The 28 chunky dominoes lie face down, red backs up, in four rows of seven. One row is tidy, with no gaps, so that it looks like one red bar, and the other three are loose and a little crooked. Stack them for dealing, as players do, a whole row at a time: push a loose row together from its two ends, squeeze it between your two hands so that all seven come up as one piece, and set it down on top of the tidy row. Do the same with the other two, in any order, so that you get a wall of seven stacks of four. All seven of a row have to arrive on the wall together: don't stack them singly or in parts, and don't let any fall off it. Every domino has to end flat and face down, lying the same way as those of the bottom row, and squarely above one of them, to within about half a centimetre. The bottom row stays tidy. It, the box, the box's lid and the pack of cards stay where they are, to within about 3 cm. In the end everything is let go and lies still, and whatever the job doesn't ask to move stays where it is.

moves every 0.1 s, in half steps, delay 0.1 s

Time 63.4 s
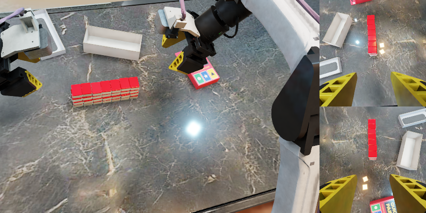C561 R526640356442580485474499597056 L462640337560578516525501403056

hold
hold
hold
hold
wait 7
done
